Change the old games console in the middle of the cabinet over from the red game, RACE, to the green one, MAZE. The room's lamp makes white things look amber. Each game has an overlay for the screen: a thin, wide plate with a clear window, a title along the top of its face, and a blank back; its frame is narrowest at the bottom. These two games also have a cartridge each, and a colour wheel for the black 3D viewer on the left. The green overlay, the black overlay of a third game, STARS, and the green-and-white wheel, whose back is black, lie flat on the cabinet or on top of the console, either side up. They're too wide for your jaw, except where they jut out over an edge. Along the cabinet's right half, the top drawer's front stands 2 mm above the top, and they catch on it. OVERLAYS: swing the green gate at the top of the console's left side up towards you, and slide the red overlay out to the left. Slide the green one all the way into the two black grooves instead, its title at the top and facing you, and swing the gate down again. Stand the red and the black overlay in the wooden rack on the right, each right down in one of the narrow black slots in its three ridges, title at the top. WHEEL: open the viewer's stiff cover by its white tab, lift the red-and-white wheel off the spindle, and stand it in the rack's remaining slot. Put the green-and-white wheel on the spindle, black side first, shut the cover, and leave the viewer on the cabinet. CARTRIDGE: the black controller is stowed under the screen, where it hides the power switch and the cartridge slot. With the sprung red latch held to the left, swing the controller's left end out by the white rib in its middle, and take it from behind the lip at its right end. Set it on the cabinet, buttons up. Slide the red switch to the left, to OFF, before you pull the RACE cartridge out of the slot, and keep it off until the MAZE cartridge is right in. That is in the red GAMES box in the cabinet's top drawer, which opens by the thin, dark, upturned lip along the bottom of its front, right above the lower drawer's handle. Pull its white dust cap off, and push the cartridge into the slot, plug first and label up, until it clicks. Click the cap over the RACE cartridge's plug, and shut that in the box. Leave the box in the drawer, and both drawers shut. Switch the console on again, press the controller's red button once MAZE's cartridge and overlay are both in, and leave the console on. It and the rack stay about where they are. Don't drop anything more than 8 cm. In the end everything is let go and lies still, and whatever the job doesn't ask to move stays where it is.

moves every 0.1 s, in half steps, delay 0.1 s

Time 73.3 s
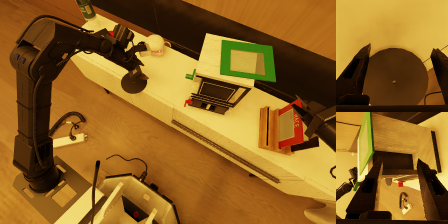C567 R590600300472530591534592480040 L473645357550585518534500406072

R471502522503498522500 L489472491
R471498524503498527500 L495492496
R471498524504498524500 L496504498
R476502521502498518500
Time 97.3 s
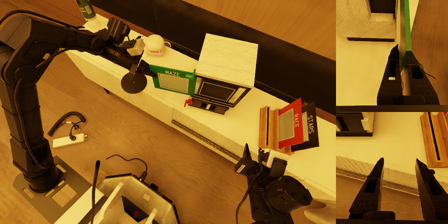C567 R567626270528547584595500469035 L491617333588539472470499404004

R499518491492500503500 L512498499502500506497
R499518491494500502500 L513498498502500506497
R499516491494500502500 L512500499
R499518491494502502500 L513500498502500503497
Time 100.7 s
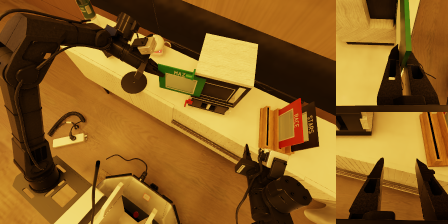C567 R567627270528548583595500468036 L498614331585546473470499405004

R497516492494500502500
R496518491492498503500 L523502492
R496518491494498502500 L548502485
R499516491494500502500 L560502482
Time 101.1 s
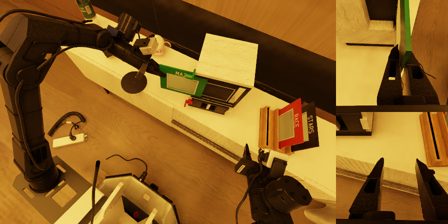C567 R567626270528548583595500468036 L502615330585546473471499404004

R499516491494500502500 L560500482
R499518491494500502500 L561500479
R498518489492500503500 L561500479
R499518491492500503500 L561500479
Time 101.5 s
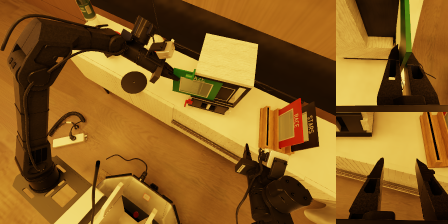C567 R567626270528547584595500468036 L513615326585546473471499404004

R499518491494500502500 L561500479
R499516491494500502500 L537500487
R499516491494500502500 L514500496
R499518491493500500500 L500498500499500498517
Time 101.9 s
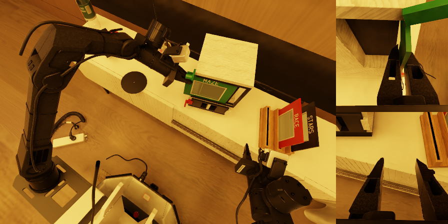C567 R567626270528547584595500468036 L521615324585546473470499405004

R499518491493500500500 L500498500499500498517
R498518489492500503500 L500500500500500500512
R496516491494500502500
R499516491494500502500
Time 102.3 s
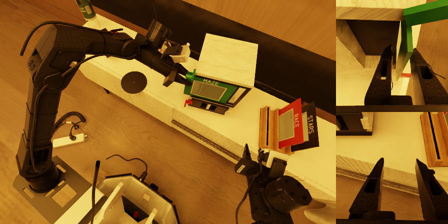C567 R567627270528548583595500468036 L521615324585546473470499405019

R497518492494500502500
R499518491494500502500 L498496501
R496518491494500502500 L478496507495500484500
R499516491494500502500 L459498515492500469500
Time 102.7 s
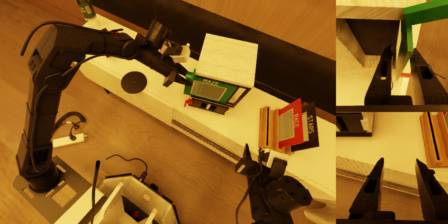C567 R567626270528547584595500468036 L521615324586543472470499405019

R496518491492500503500 L444508520491498468500
R498518489491500501500 L445510515492498469500
R496518491492500503500 L465508509495498482481
R499518491494500502500 L485504503499498496481
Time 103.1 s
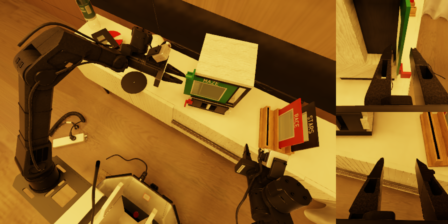C567 R567627270528548583595500468036 L512616327593522471471499404007

R499516491494500502500 L497496499502500499493
R499516491494500502500 L499492498
R497516492494500502500 L499492498
R497518492494500502500 L500492500
R496518491494500502500 L514494493
R498518489494500502500 L527496490
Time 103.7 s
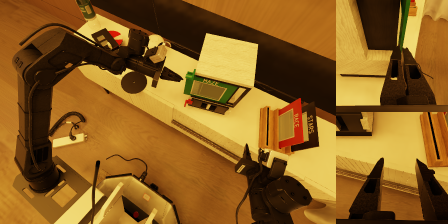C567 R567626270528547584595500468036 L513616327593522472471500404000

R499518491493500500500 L530496487
R498518489491500501500 L521500491
R496518491492500503500 L517500493
R496518491492498503500 L516498495
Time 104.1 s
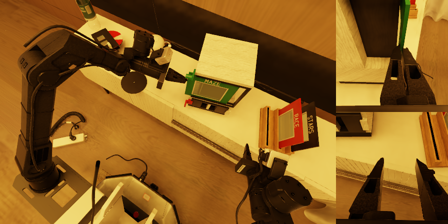C567 R567627270528548583595500468036 L517616325593521471471501404000

R497518492494498502500 L517498493
R499516491494500502500 L517498493
R499516491494500502500 L517498493
R499518491494500502500 L516498495
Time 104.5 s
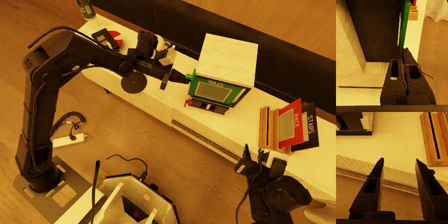C567 R567627270528548583595500468036 L520616324593521471471501404000

R499518491494500502500 L509498496
R499516491494500502500 L505498497
R499516491493500500500
R498518489493500500500
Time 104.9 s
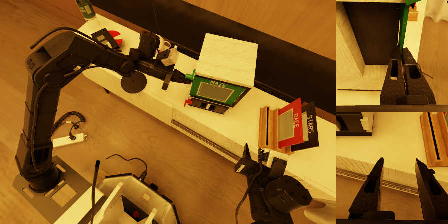C567 R567626270528547584595500468036 L521616324593521471470501404000

R496518491494500502500
R499518491492500503500
R499518491492500503500
R498518489494500502500
R497516492
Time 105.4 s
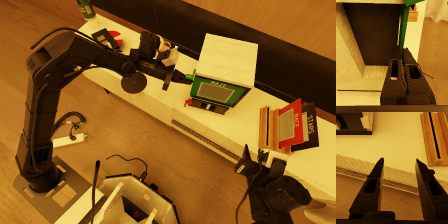C567 R567626270528547584595500468036 L521616324593521471470500404000

R499516491494500502500
R498518489492500503500
R498518489492500503500
R499518491494500502500
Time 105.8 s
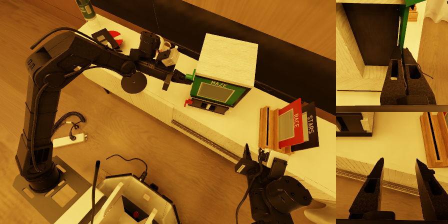C567 R567626270528547584595500468036 L521616324593521471470500404000

R499518491493500500500
R499518491493500500500
R497518492494500502500
R496518491492500503500
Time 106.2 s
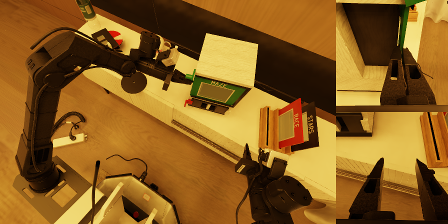C567 R567626270528547584595500468036 L521616324593521471470500404000

R498518489492500503500
R498518489494500502500
R499516491494500502500
R497516492494500502500
R499518491492500503500
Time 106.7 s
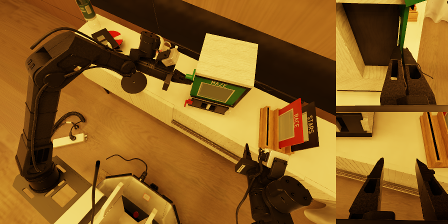C567 R567626270528547584595500468036 L521616324593521471470500404000

R497518492494500502500
R498518489493500500500
R496516491494500502500
R499518491492500503500
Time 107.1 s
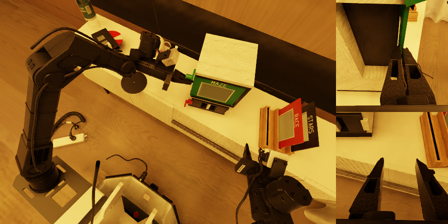C567 R567626270528547584595500468036 L521616324593521471470500404000

R499518491492500503500
R498518489494500502500 L506500498
R497516492 L511500498
R497516492494500502500 L514502496
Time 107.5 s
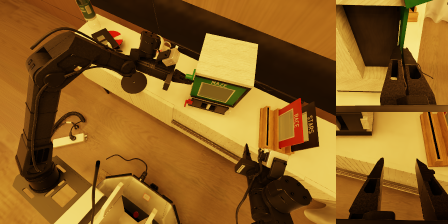C567 R567626270528547584595500468036 L522615324593521471470501404000

R496518491491500501500 L513502494
R498518489491500501500 L500500500
R496518491494498502500
R497516492
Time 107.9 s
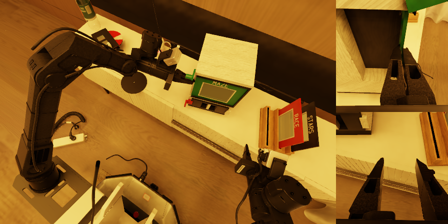C567 R567627270528548583595500468036 L523615324593521471471500404000

R499516491494500502500
R499518491494500502500
R499516491494500502500
R499518491494500502500 L462476508499500498500
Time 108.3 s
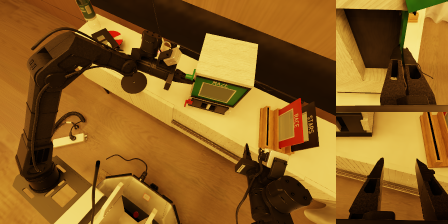C567 R567626270528547584595500468036 L523615324593521471471500404000

R499518491492500503500 L426452518499500496500
R498518489491500501500 L436414511
R498518489493500500500 L468390495502496496500
R499516491 L499394477
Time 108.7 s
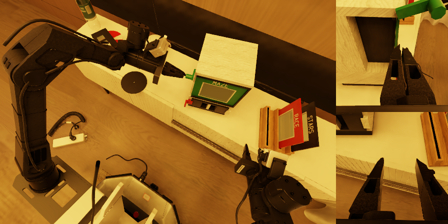C567 R567627270528548583595500468036 L513602324594519471470499405000

R499516491494500502500 L516408477501500494500
R499518491492500503500 L524462467
R497518492494500502500 L524512460500500500500
R498518489494500502500 L507556464
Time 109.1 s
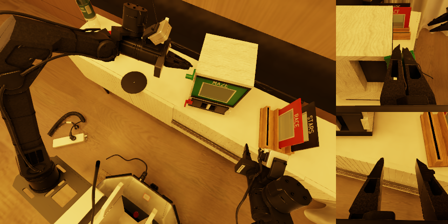C567 R567626270528547584595500468036 L517592319594516471471502404000

R498516489494500502500 L495574474
R498518489491500501500 L498580504
R498518489491500501500 L505578526
R497518492494500502500 L508560538
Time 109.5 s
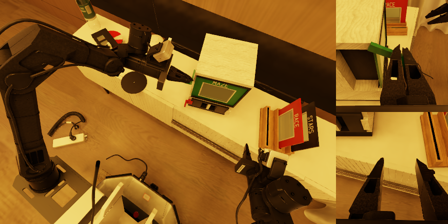C567 R567627270528548583595500468036 L518604317594516470469501405000

R499516491 L507540539
R499516491494500502500 L484510520
R499518491492500503500 L466494503
R497518492492500503500 L460490498
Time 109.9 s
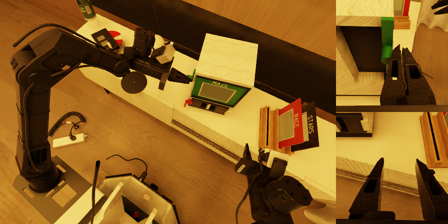C567 R567626270528547584595500468036 L518609320594517469469499405000

R498518489494500502500 L474488498
R499516491 L477494501
R499516491494500502500 L476498504
R498518489491500501500 L476496507
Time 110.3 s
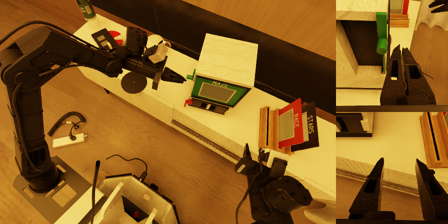C567 R567626270528547584595500468036 L513607320594517470470499405000

R499518491493500500500 L479496504
R496518491494500502500 L479498504
R497518492494500502500 L481498503
R499518491492500503500 L480496506
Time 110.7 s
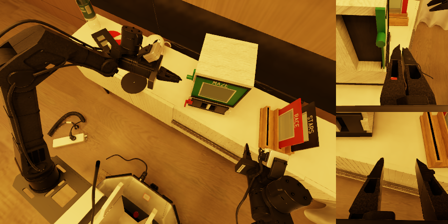C567 R567626270528547584595500468036 L509607321594517470470499405000

R499518491492500503500 L484496505
R498518489494500502500 L491498504
R499516491 L494500502
R499516491494500502500 L496500501
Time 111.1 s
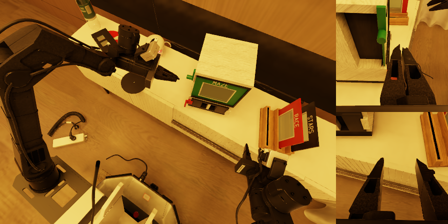C567 R567626270528547584595500468036 L508607321594517470470499405000

R498518489491500501500 L496500501
R498518489493500500500
R496518491494500502500 L496498501
R499516491494500502500
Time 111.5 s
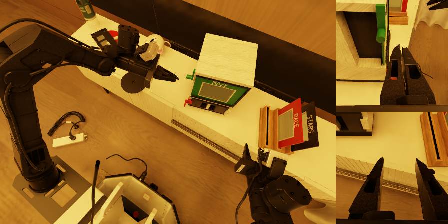C567 R567626270528547584595500468036 L507607321594518470470499405000

R498518489492500503500
R499518491492500503500
R497518492494500502500
R499518491494500502500
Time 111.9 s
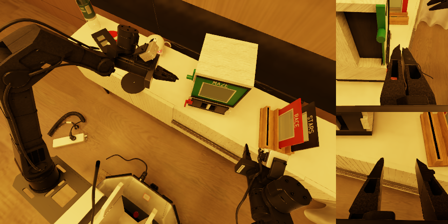C567 R567627270528548583595500468036 L507607321594518471470499405000

R498518489494500502500
R498518489494500502500
R499516491494500502500
R498518489491500501500
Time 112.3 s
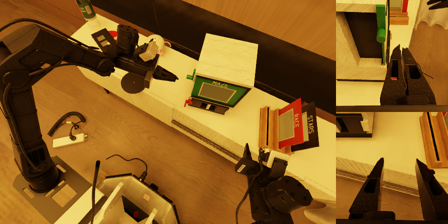C567 R567626270528546584595500468036 L507606321594518471470500405000

R498518489491500501500
R496518491492500503500
R497518492494500502500
R499516491494500502500
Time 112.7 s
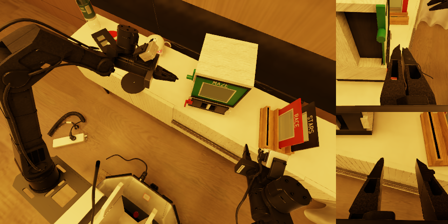C567 R567627270528548583595500468036 L507606321594518471470500405000

R499516491494500502500
R499516491494500502500
R499518491494500502500
R499518491494500502500
R499516491494500502500
R499518491493500500500
R498518489493500500500
R496518491492500503500 L514462488
R497516492492500503500 L526424478
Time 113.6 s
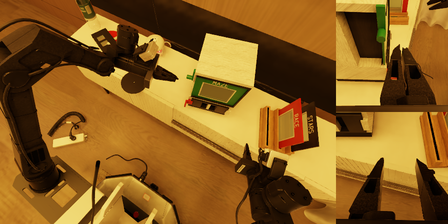C567 R567626270528547584595500468036 L507606321594519471471498404000

R499516491494500502500 L549426472
R499516491 L562454474
R499516491494500502500 L543516479
R497518492494500502500 L522554483
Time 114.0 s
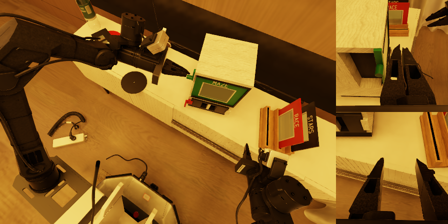C567 R567626270528547584595500468036 L516595316594516471470502405000

R496518491494500502500 L511568505
R498518489492500503500 L509564521
R498520489491500501500 L509548528
R499518491494500502500 L509532528
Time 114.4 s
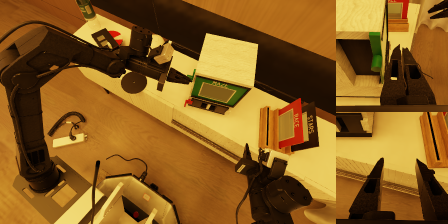C567 R567626270528548583595500468036 L518607318594518471470500405000

R497518492494500502500 L510516527
R499516491494500502500 L510514527
R496518491492500503500 L489504509
R498518489492500503500 L473498503
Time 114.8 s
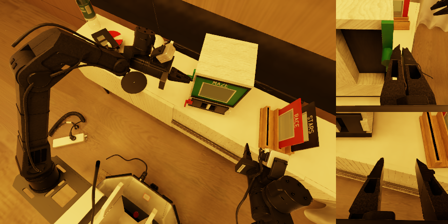C567 R567626270528547584595500468036 L519608320593516468468499405000

R496518491494498502500 L465494497
R498518489494500502500 L480490492
R499518491494500502500 L482496498
R498518489491500501500 L479500502
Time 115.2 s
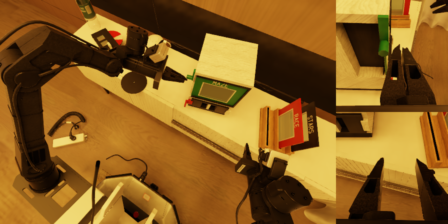C567 R567626270528547584595500468036 L514607320594517471470500405000

R498518489491500501500 L478500503
R496518491494500502500 L482498502
R499516491 L485498503
R499516491494500502500 L485500503
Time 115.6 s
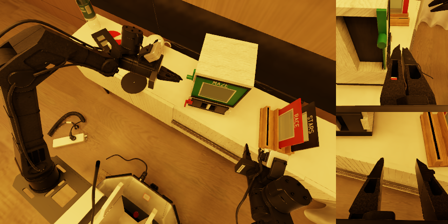C567 R567626270528547584595500468036 L510607321594518471470500405000

R498518489492500503500 L485498503
R496518491492500503500 L488500503
R499518491493500500500 L494500502
R499518491494500502500
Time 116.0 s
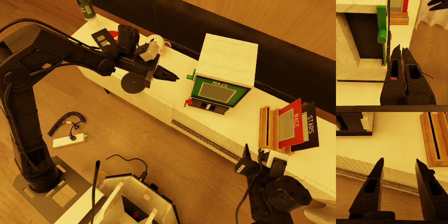C567 R567627270528548583595500468036 L507607321594518471470500404000

R499518491494500502500
R496516491494500502500
R496516491494500502500
R499518491494500502500
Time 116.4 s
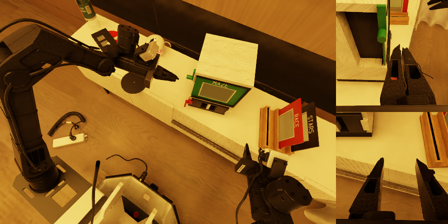C567 R567626270528547584595500468036 L507607321594518471470500404000

R499518491491500501500
R498518489491500501500
R496518491494500502500
R497516492
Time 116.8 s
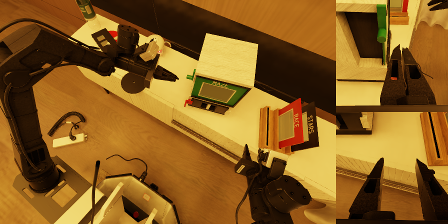C567 R567626270528548583595500468036 L507607321594518471470500404000

R497516492494500502500
R498518489492498503500
R498518489492498503500
R498518489494500502500
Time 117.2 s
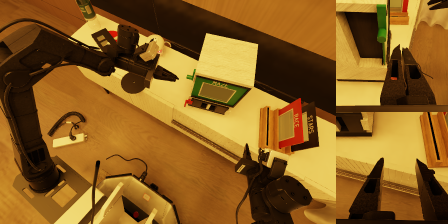C567 R567627270528548584595500469036 L507607321594518471470500404000

R499518491493500500500
R499518491493500500500
R496518491492500503500
R498518489492500503500
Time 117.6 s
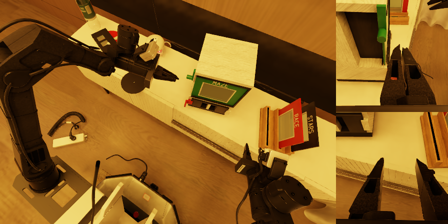C567 R567626270528547584595500469036 L507607321594518471470500404000

R499518491494500502500
R499516491494500502500
R499516491494500502500
R499516491494500502500
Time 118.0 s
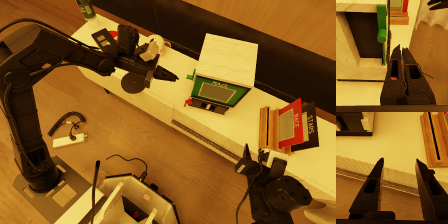C567 R567626270528547584595500469036 L507607321594518471470500404000

R498518489494500502500
R498518489493500500500
R499518491491500501500
R498518489492500503500
R498518489494500502500
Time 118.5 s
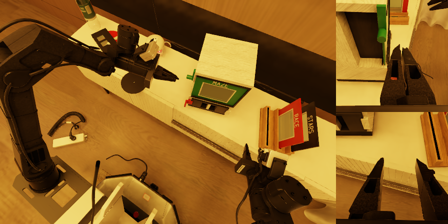C567 R567627270527548583595500469036 L507607321594518471470500404000

R499516491
R497516492494500502500
R498518489492500503500
R498518489492500503500
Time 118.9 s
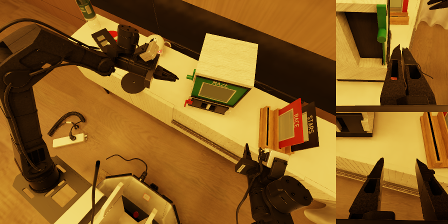C567 R567626270528547584595500469036 L507607321594518471470500404000

R499518491494500502500
R499516491494500502500
R499518491494500502500
R499518491494500502500
